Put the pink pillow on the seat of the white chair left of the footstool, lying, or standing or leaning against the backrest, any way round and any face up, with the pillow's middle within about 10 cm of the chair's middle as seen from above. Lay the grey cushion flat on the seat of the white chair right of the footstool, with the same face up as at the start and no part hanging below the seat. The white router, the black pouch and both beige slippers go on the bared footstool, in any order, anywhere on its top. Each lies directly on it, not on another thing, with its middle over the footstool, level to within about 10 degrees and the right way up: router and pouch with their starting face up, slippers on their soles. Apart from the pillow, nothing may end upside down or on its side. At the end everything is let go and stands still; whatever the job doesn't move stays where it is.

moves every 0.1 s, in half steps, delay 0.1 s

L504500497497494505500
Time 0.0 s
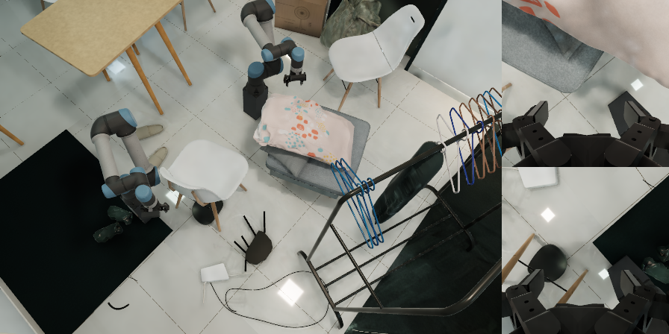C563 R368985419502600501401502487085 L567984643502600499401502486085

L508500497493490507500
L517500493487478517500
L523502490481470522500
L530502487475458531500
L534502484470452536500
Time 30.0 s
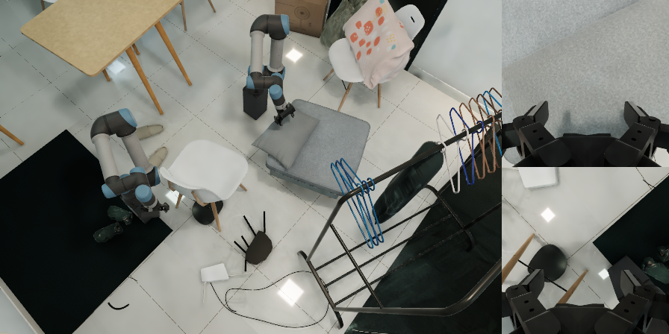C563 R368985419502600501401502487085 L552996581535593490420524444085

L397510575498542441500
L409520563501540439500
L433536546507534436500
L445544536511530433500
L460554525512526431500
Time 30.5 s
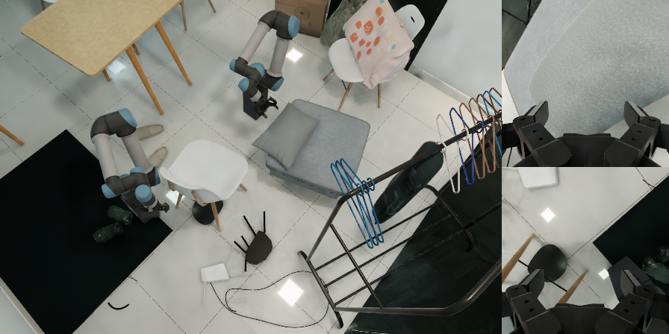C563 R368985419502600501401502487085 L531999597568569474427561470085

L461558523514526431500
L465560520514524431500
L463560521514524431500
L470562515510522431500
L476564512508522430500
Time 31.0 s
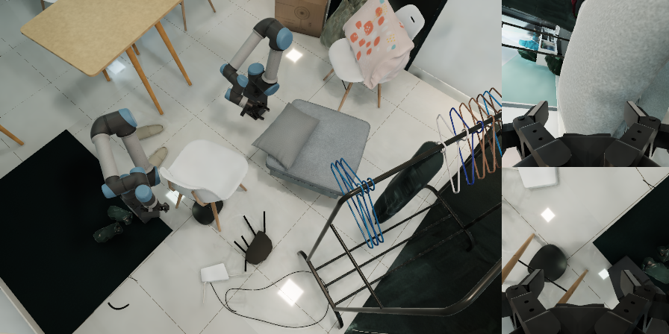C563 R368985419502600501401502487085 L522999602589529464465593489085

L496566501496520430500
L509568492488518429500
L524568484481516436500
L527566481481514440500
L526556483483510450500
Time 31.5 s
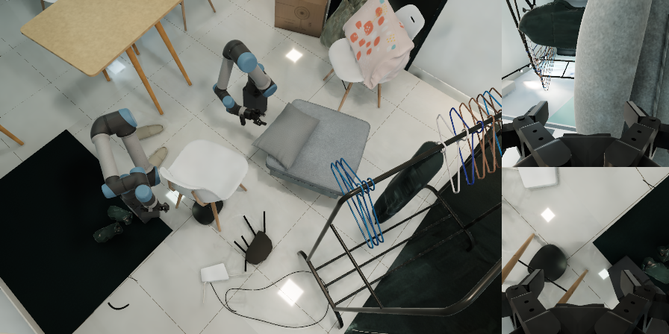C563 R368985419502600501401502487085 L523999602585478452516597484085

L522548486485508458500
L515534491489506471500
L513526494494506479500
L508514497498502490500
L504508497
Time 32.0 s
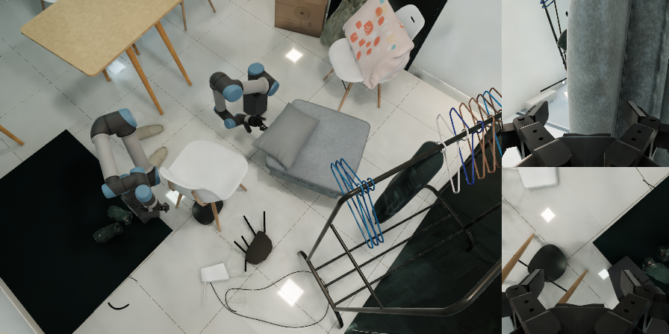C563 R368985419502600501401502487085 L527999599573452451539588473085

hold
hold
hold
L509496494
L518490489
L533482480
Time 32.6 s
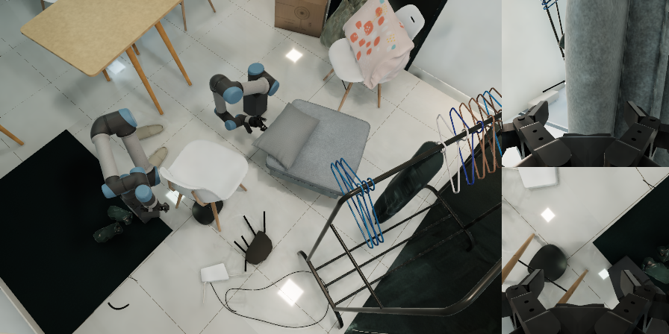C563 R368985419502600501401502487085 L528999598573452451540588473085

L538478475
L542476472
L540476473
L533482478
L527488483
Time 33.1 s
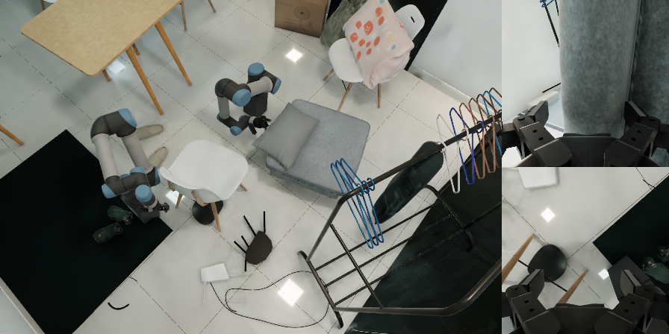C563 R368985419502600501401502487085 L536999593573452451540588473085

L515496491
L508500497
hold
hold
hold
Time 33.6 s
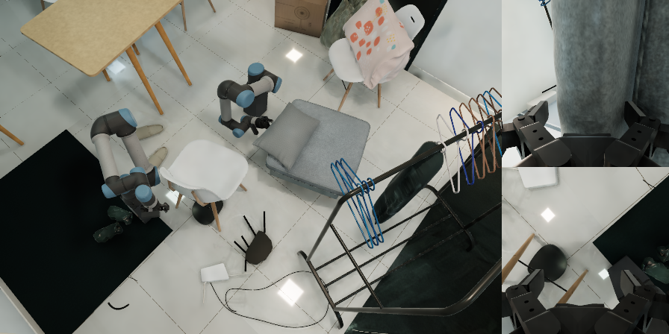C563 R368985419502600501401502487085 L538999591573452451540588473085

L500502500502500500460
L500502500502500498460
L500502500500500498460
L500500500500500500460
L500498500500500500460
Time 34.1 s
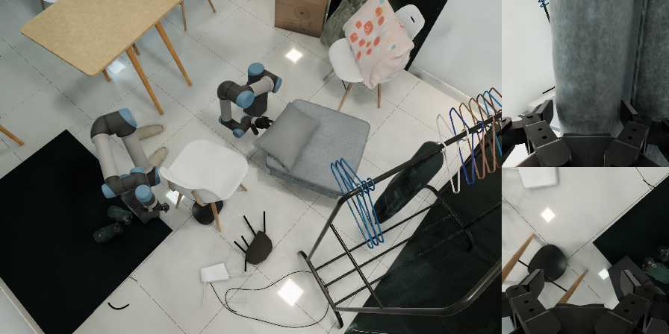C563 R368985419502600501401502487085 L539999591572451451540587473073

L500498500500500500460
hold
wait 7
L500490500
L500480500
L500456500498500498490
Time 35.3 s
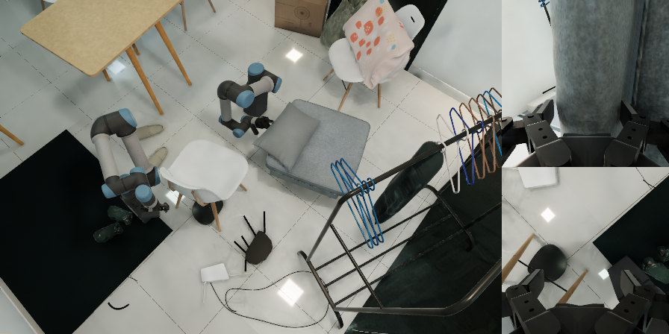C563 R368985419502600501401502487085 L538999591572451451540587473072

L500440500497500496490
L500424500497500494490
L500422500
L500430502497500496490
L500440502
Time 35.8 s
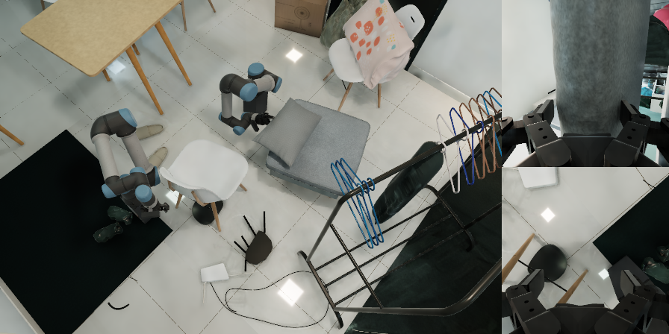C563 R368985419502600501401502487085 L538999591571449452543586471071

L500458502497500496490
L500468500
L500484500
L500492500
hold
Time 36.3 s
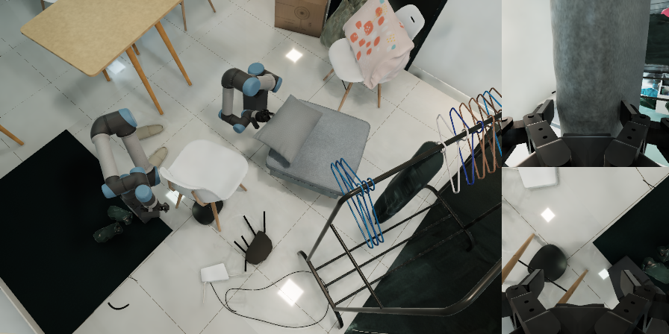C563 R368985419502600501401502487085 L538999591570447452544585470071

hold
L495492495
L490486490
L474472476
L464462466500502500490
L443450451500508500490
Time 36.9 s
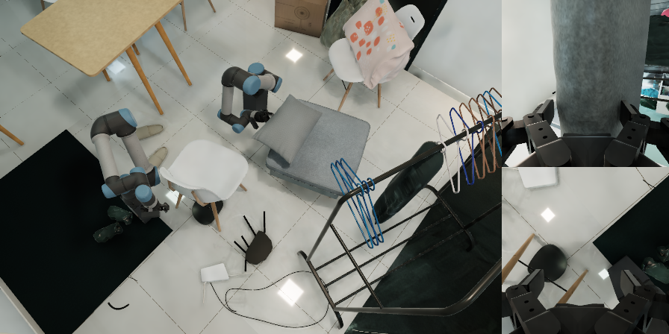C563 R368985419502600501401502487085 L536999589570447452544585470071

L433446443500514500490
L416450436500526500490
L409458433500534500490
L399472432500546502490
L397484435500550502490
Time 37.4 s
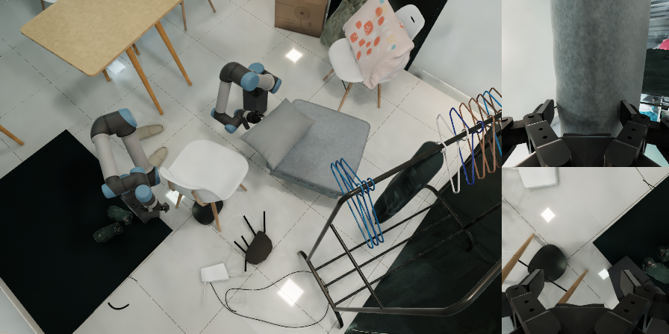C563 R368985419502600501401502487085 L519992576561447441538585463071

L398496439502556500490
L401502442502556500490
L401504442502558500490
L401504444500558502490
L401504444502558500490
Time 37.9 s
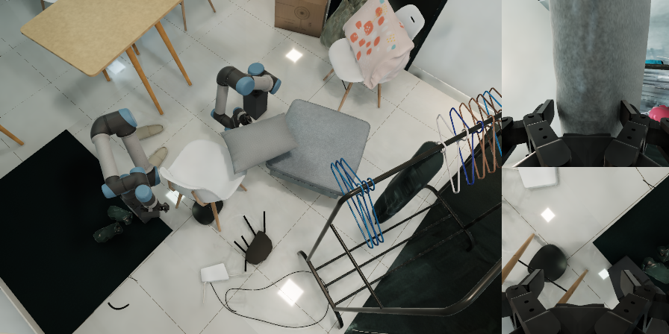C563 R368985419502600501401502487085 L496990562531448420519585451071

L403506444502558500490
L405506444502556500490
L405506446500556500490
L402508448502554500490
L398512451502554500490
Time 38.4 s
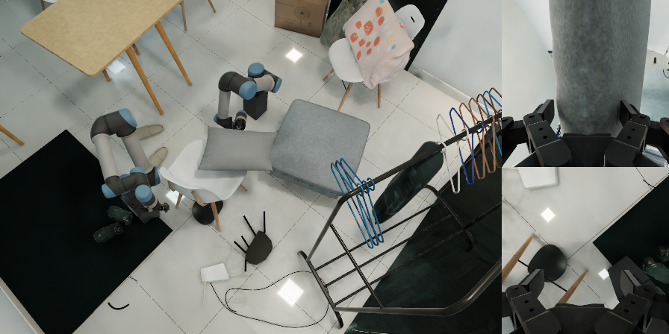C563 R368985419502600501401502487085 L474990549493448415496585448071

L404518460502546502490
L411524469500538502490
L427534478504528499490
L438540482506522497490
L464550490511512496490
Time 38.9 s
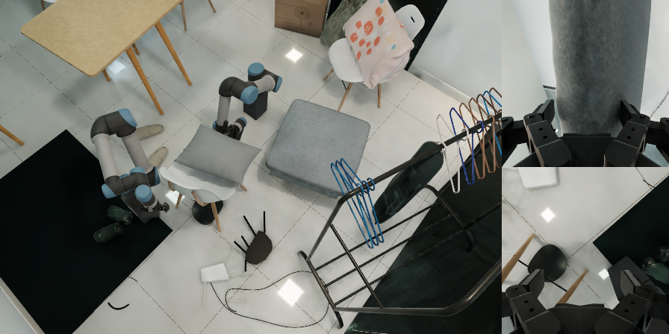C563 R368985419502600501401502487085 L453994542466450421480586454071

L479554494513506494490
L493556497515502493490
L498552498515502493490
L502544500513500496490
L502536502510500496490
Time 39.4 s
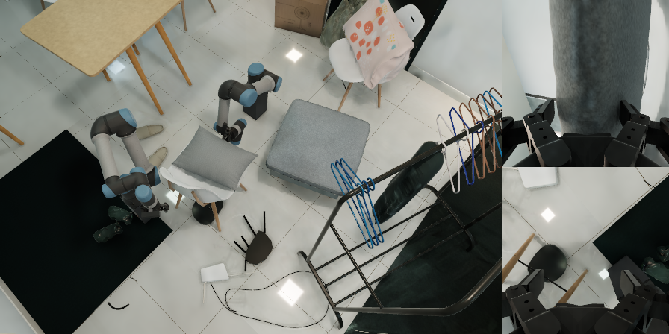C563 R368985419502600501401502487085 L449999541460459418482591463071

L502522500506500497490
L502514500
L502510498
L502506500
L502506500
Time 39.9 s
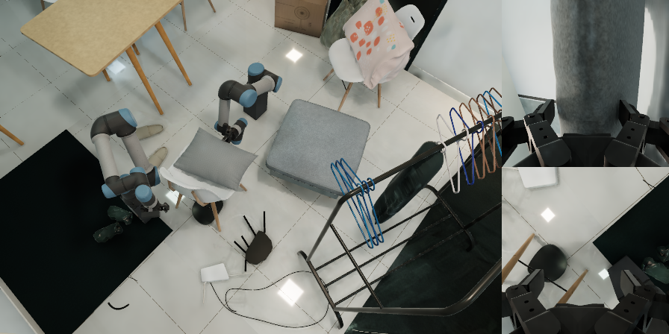C563 R368985419502600501401502487085 L450999541459462417483593466070

L502504500
L500504498
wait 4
L500500500500498500516
L500500500500498500516
L500500500500500500516
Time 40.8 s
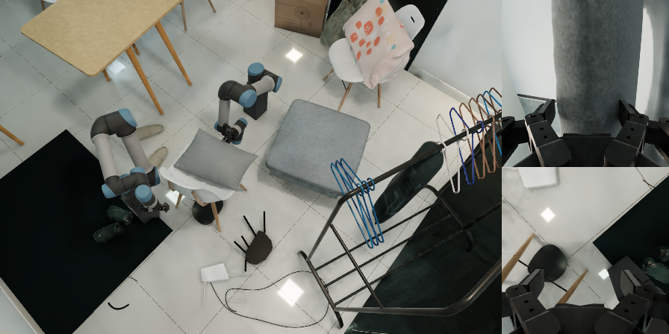C563 R368985419502600501401502487085 L450999541459463417484593467072

L500500500500502500510
hold
hold
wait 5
L500504502506500497500
L500510502511500494500
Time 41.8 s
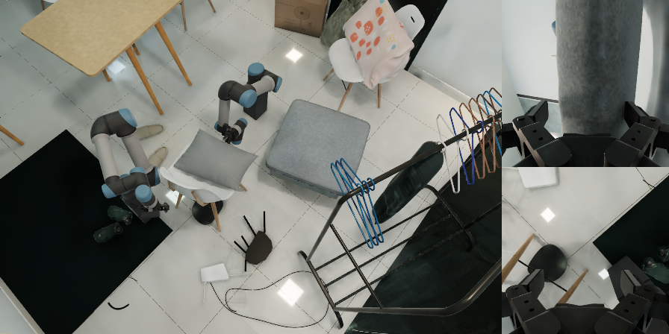C563 R368985419502600501401502487085 L450999541459463417484593467085

L501514504517500491500
L501512504519500493500
L501512504519500491500
L503512504519500491500
L503512504519500491500
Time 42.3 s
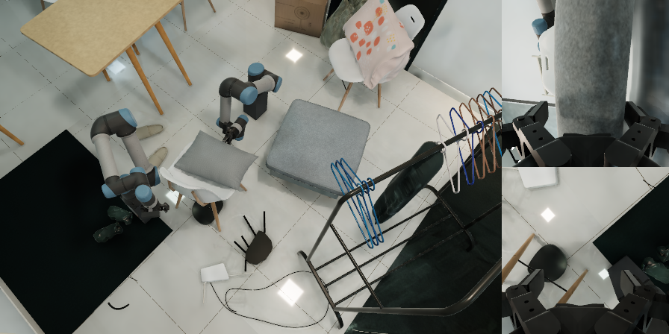C563 R368985419502600501401502487085 L450999541457478413490597480085

L503512504521498490500
L503512504521498490500
L503512504521500490500
L509510517517500493500
L515510530515500493500
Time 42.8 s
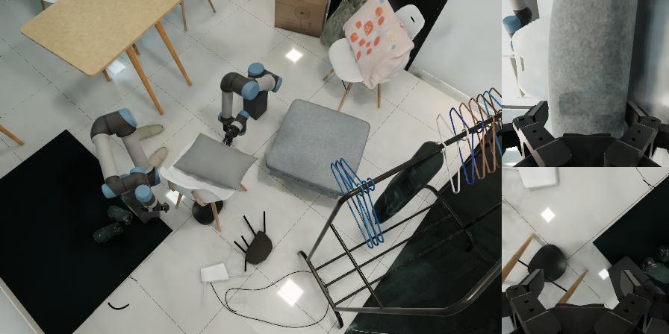C563 R368985419502600501401502487085 L451999542456495410498600496085

L521510541511500494500
L522510545511500494500
L526512554513500494500
L531514564515500493500
L534516569515500493500
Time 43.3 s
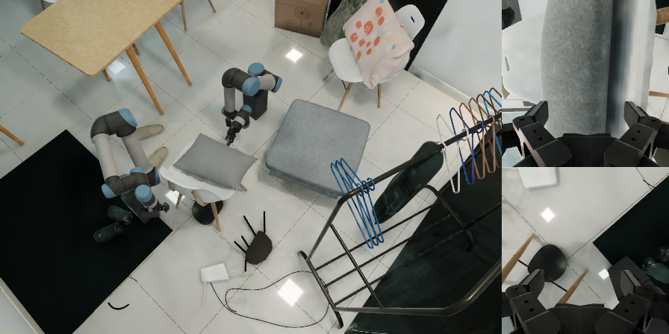C563 R368985419502600501401502487085 L456999552456507410504600506085

L534516569513500494500
L528512554511500496500
L521506539508500497500
L509500519
L504498510
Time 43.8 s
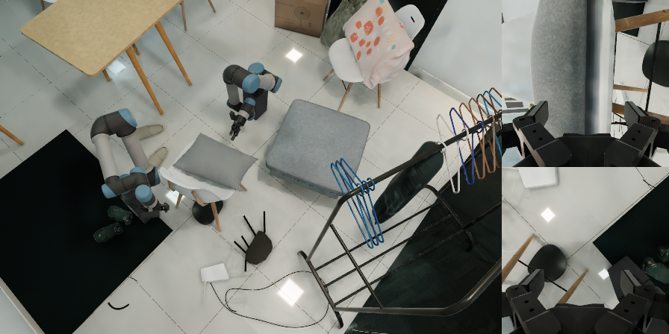C563 R368985419502600501401502487085 L462999564457517412508598516085

L500496502
hold
hold
hold
R502512498498492498475 L508510509508500497500
R503526495495484497475 L513524518513500494500
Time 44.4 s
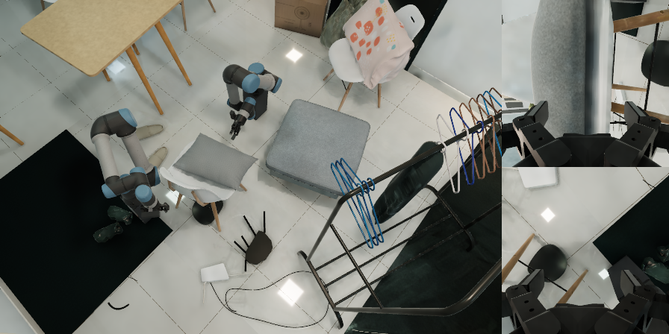C563 R368986419502600501401502486085 L462999565457518412508598516085

R509556492492466491475 L526558534528502487500
R512578490490454488491 L534584543537502481500
R518602485485440484500 L536622540546504476500
R519612482483434483500 L529640529548506473500
R519618482483430483500 L515654503546508476500
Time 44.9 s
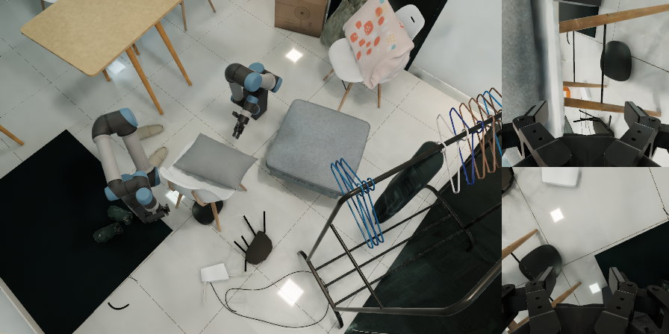C563 R371999416511599495411507455060 L468999573459545420521589540085

R519620482483428483500 L506656487543508478500
R520620484483428483500 L492654465535506482500
R520622484483428483500 L488654457531506482500
R521624492486430480500 L478646445526506485500
R520630497486428480500 L475644439524506486500
